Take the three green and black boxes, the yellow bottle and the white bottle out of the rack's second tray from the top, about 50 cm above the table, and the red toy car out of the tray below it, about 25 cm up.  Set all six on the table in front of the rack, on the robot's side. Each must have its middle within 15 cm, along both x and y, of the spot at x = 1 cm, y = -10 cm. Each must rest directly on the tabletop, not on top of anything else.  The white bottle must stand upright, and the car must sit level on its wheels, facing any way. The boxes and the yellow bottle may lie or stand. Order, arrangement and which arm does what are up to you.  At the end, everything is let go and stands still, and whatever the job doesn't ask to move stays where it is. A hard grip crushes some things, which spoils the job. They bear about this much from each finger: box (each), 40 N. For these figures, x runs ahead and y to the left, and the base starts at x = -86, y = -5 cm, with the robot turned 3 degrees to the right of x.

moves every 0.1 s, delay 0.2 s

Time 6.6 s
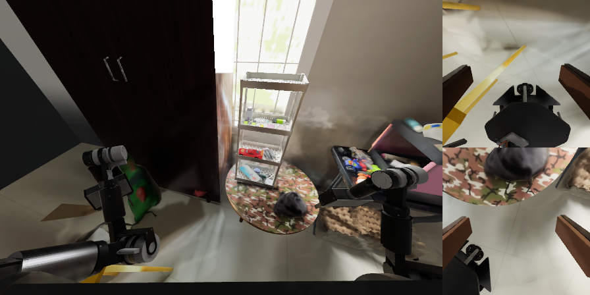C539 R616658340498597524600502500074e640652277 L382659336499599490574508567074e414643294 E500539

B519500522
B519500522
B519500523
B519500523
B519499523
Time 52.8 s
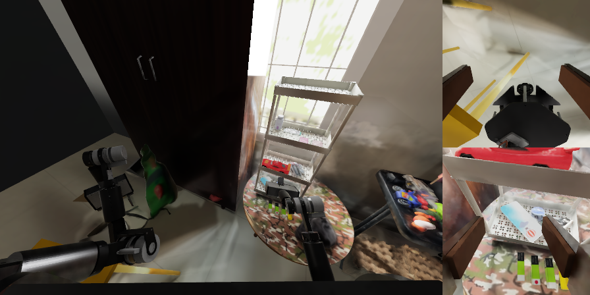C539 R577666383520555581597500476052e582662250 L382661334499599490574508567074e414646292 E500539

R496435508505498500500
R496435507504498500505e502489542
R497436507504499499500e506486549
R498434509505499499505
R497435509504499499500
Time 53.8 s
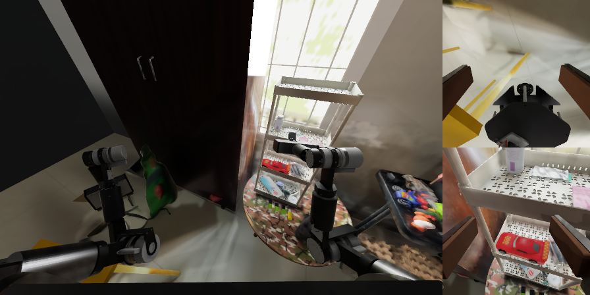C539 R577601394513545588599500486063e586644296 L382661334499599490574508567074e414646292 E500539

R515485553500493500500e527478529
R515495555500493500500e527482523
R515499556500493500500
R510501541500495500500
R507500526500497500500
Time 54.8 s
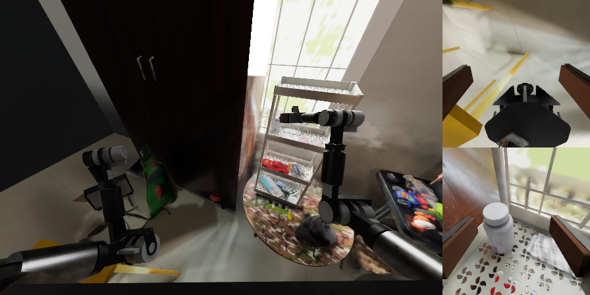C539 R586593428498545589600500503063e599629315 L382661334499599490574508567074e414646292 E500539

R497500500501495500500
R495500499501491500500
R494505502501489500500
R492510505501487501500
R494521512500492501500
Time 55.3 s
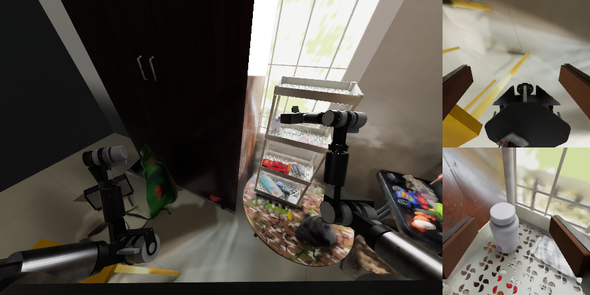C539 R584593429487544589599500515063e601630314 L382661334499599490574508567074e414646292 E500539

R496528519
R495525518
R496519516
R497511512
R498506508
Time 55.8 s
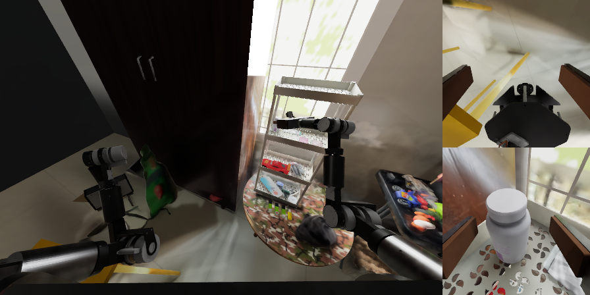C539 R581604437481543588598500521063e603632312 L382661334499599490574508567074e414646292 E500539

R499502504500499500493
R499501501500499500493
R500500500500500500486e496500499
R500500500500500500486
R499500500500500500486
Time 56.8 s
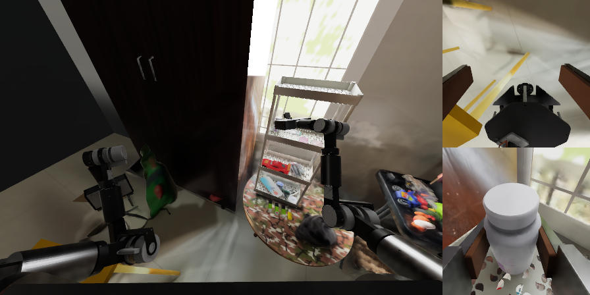C539 R580606439480544588598500522032e602632313 L382661334499599490574508567074e414646292 E500539

R500500500500500500493
R500500500500500500493
R500495497500500500493
R501489495
R503479490
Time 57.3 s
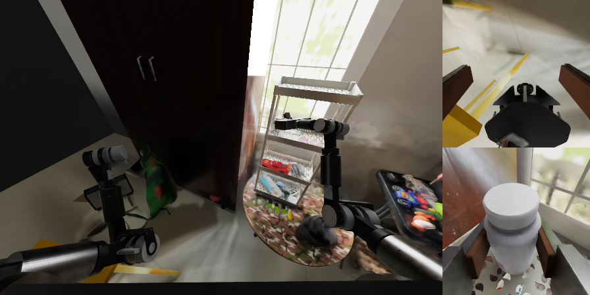C539 R580606439480544588597500522032e602631313 L382661334499599490574508567074e414646292 E500539

R504471484
R503474486
R503481490
R502490495
R501497499
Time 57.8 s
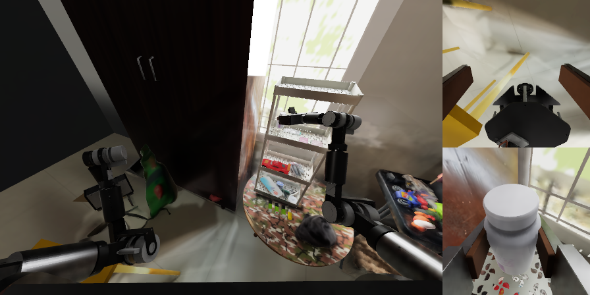C539 R582595432480544588597500522032e602629315 L382661334499599490574508567074e414646292 E500539

hold
hold
R498499490500503500490
R496499480500506500490
R491499460500511500490
R489499444500515500490
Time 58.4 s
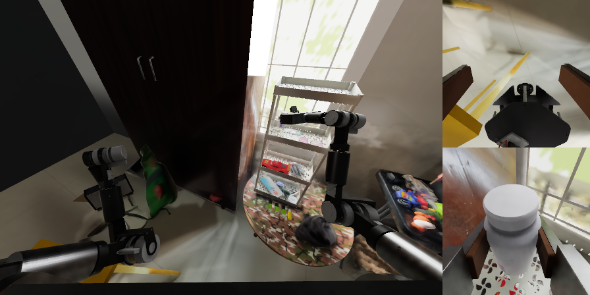C539 R582593428484544589598500518032e599631313 L382661334499599490574508567074e414646292 E500539

R486498438501516500490
R485498437501516500490
R487506444500514500490
R488514451500512500490e490515481
R491534470500506500490e510526473
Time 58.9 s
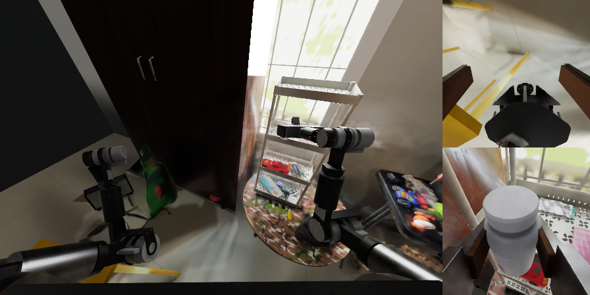C539 R576594396511544589599500488032e589640301 L382661334499599490574508567074e414646292 E500539

R495552488
R499564495
R499567497
R499569498
R499570498499499500490e529523458
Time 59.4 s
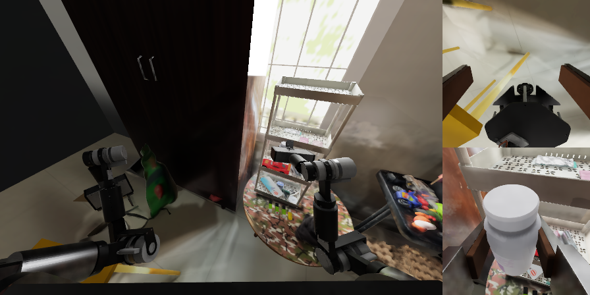C539 R573620388516543589598500483032e594654283 L382661334499599490574508567074e414646292 E500539

R500570498e529518461
R500568498499498499490
R499568498
R500568498
R500568498499499500490
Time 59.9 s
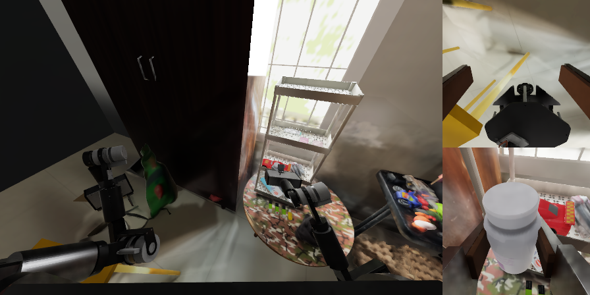C539 R573656388513543589599500485032e606664263 L382661334499599490574508567074e414646292 E500539

R499569498
R499567498500499500490
R499567498
R500564498499499499490
R499561499
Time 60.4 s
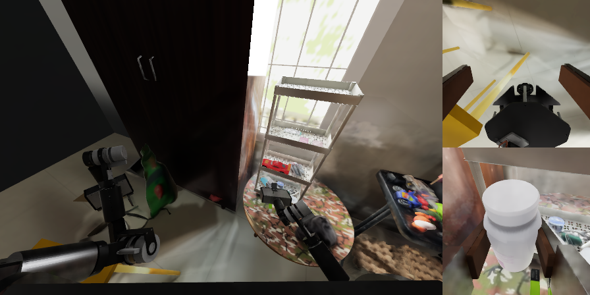C539 R572692388512543590599501487032e610667252 L382661334499599490574508567074e414646292 E500539

R500557499
R500553499
R500542499
R499533500
R499523500
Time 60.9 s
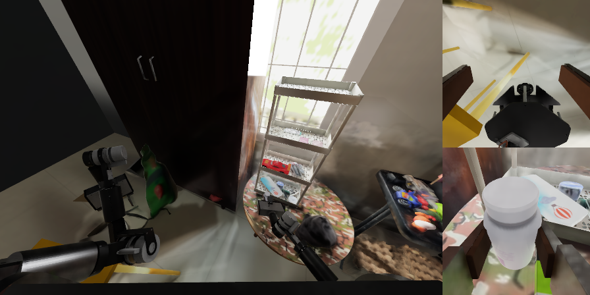C539 R572721387511543589599500487032e607667251 L382661334499599490574508567074e414646292 E500539

R499514500
R500509500
R500505500
R500502500500500500531
R499500500500500500531
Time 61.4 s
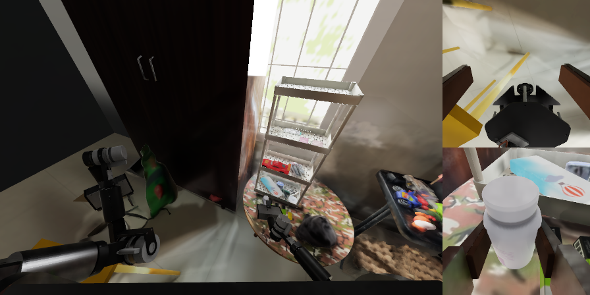C539 R572729387512544589599500487032e605666253 L382661334499599490574508567074e414646292 E500539

R499500500500500501514
hold
hold
hold
hold
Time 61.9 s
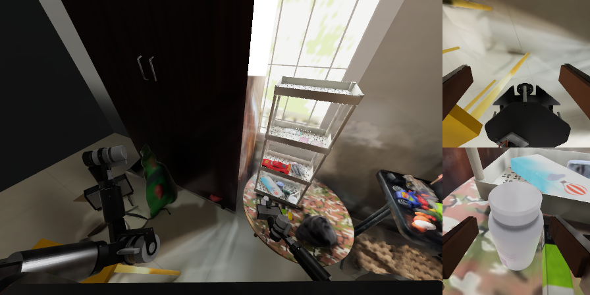C539 R572729387511544589599500487062e605667251 L382661334499599490574508567074e414646292 E500539

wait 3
R500493496
R499487491
R498476482
R497465475
R501457480501496500500
R504452487502493500500
R510446497502490500500
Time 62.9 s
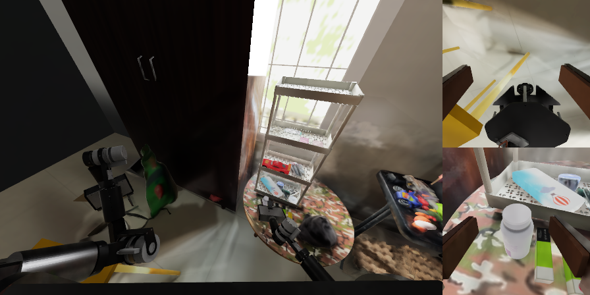C539 R571713379509543590600501490062e613667244 L382661334499599490574508567074e414646292 E500539

R513442505502487500500
R515439508504487500507
R515439508504487499507
R515439509503486499506
R515439510503486500500
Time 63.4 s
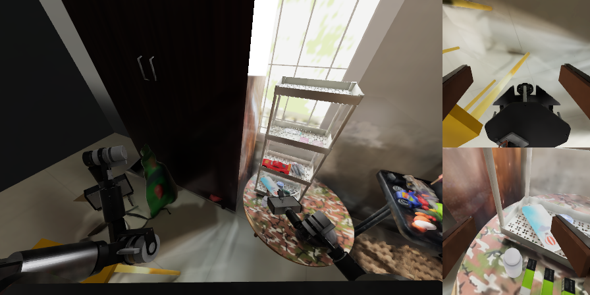C539 R576683380488539591599501513068e640662248 L382661334499599490574508567074e414646292 E500539

R516445518503488500500
R516453526503490499500
R515468538502493499500
R513481547501495500500
R509491547501496500500
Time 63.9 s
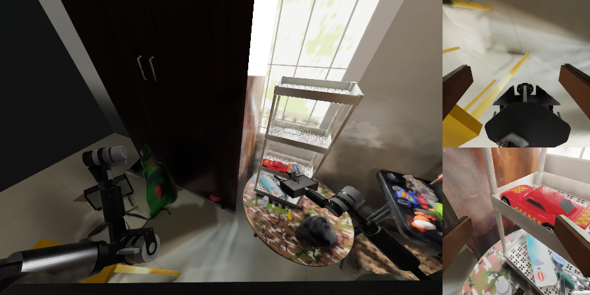C539 R584658392469535588594500533072e664647266 L383661334499599490574508567074e414646292 E500539

R506497543500496499500
R503499530500497500500
R502499520501498500500
R501501510
R500499503
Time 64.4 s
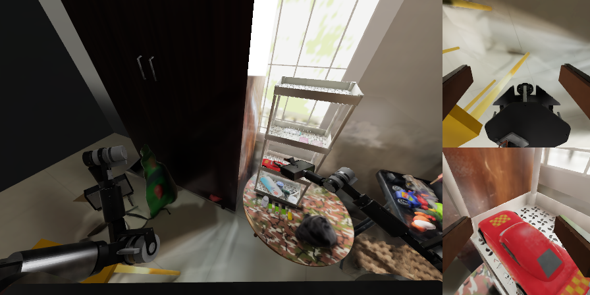C539 R586656411463534586592500539072e668638281 L382661334499599490574508567074e414646292 E500539

hold
hold
R499504505500498500500
R499508511500495500500
R499515514500489499500
R499520515500485499500
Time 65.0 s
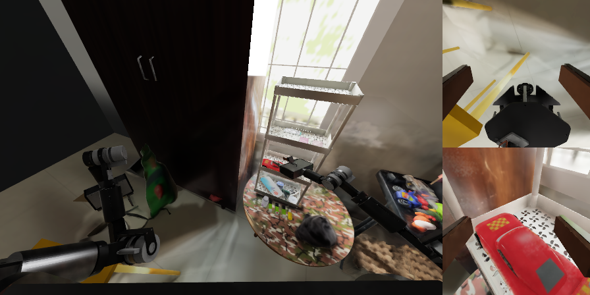C539 R585657413459534585590500543072e669634285 L382661334499599490574508567074e414646292 E500539

R504520511500489499500e508477519
R505520508500492499500
R502518503499496501500
R502514502e487520491
R502507501500500500490
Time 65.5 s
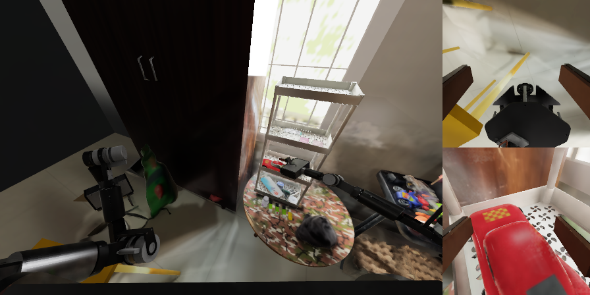C539 R585666417445535576581499559072e673626292 L382661334499599490574508567074e414646292 E500539

R503502501500500500490
R504500501500499500483
R505500501500500500486e490515491
R504500500500500500460e489516490
R502501499500500500460
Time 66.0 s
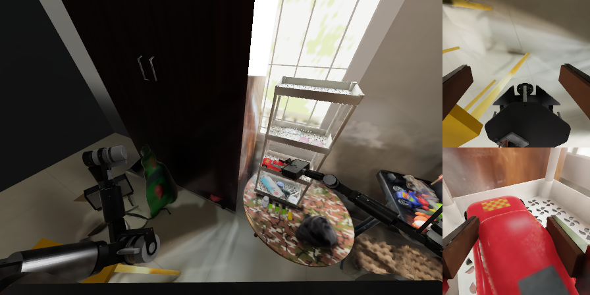C539 R587668418445535576581499559054e670631289 L382661334499599490574508567074e414646292 E500539

R501496499500500500460
R501490499500500500460
R501478500500500500460e502498499
R500468500500500500460e503496501
R500471501500500500460
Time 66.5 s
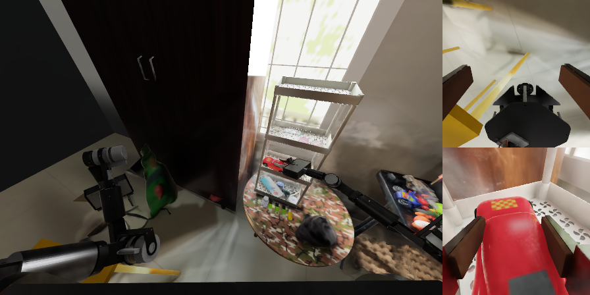C539 R587663418444535575580500559047e669633287 L382661334499599490574508567074e414646292 E500539

R499477501
R499488501
R500496501e498502499
Re497504498
hold
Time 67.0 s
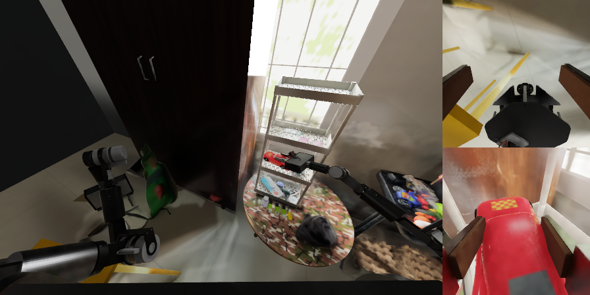C539 R587654418444535575581500559047e671631288 L382661334499599490574508567074e414646292 E500539

hold
hold
hold
hold
hold
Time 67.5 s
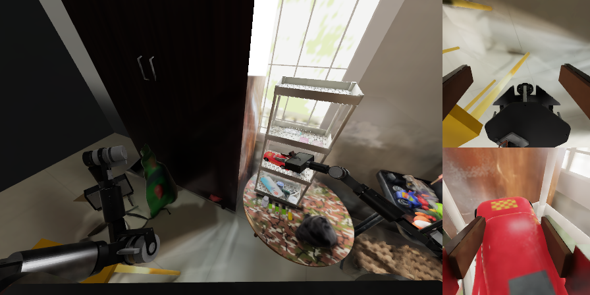C539 R587654418444535575581500559047e669633287 L382661334499599490574508567074e414646292 E500539

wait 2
R499499500500504500490
R498499500500508500490
R497497490501512500490
R497497480500516500490
R501498464500514500490
R502498451501511501490
R499501445500507500490
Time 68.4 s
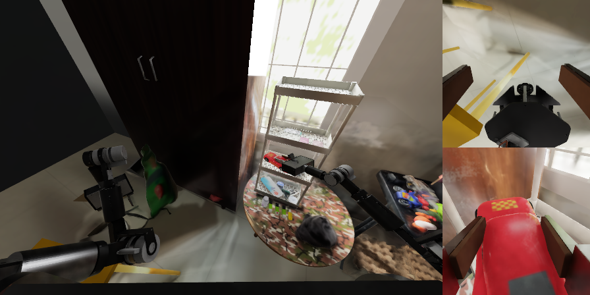C539 R586653410463535586592500540047e665641278 L382661334499599490574508567074e414646292 E500539

R494501443500504500490
R490501442
R488502441
R488512445
R489522450500498501490e495509448
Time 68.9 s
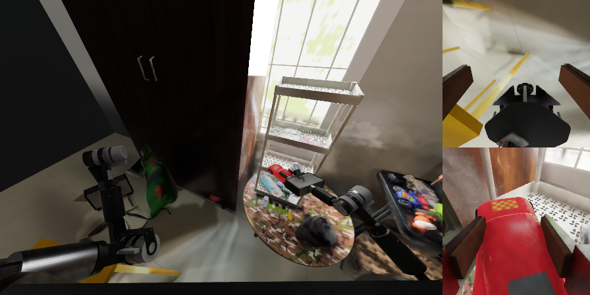C539 R584653379470535589595499532047e662652253 L382661334499599490574508567074e414646292 E500539

R491539458499497501490
R494554465499496500490
R494560467499496500490
R495561468499496500490
R494561468499496500490
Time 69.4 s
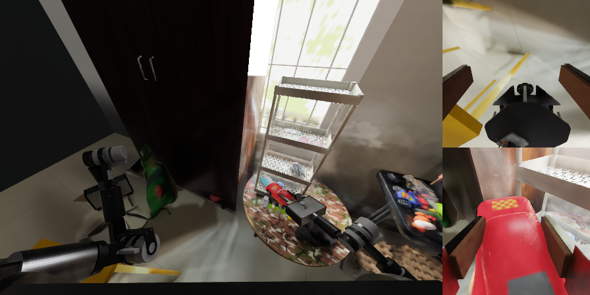C539 R579674358465534587593500538047e662654230 L382661334499599490574508567074e414646292 E500539

R495561468499496499490
R496559475499496500490
R497558481
R498555490
R498553496
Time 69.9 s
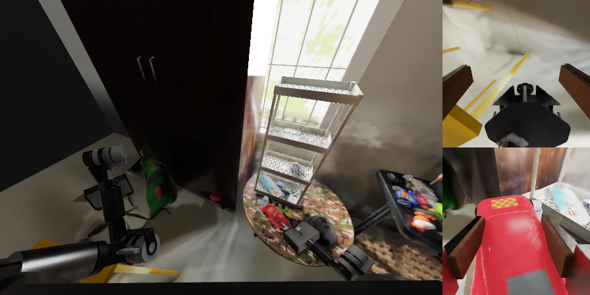C539 R577706344459534584590500544048e658654218 L382661334499599490574508567074e414646292 E500539

R499542500
R499533500
R500523500
R500515500
R500509501
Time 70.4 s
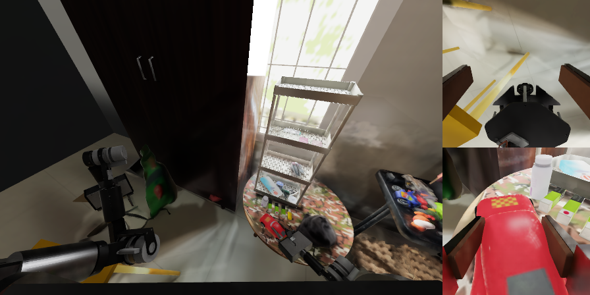C539 R577727343459535584590500544048e650658219 L382661334499599490574508567074e414646292 E500539

R499506500
R499502500500499500521
R500500500500499500521
R501500500500500500515
hold
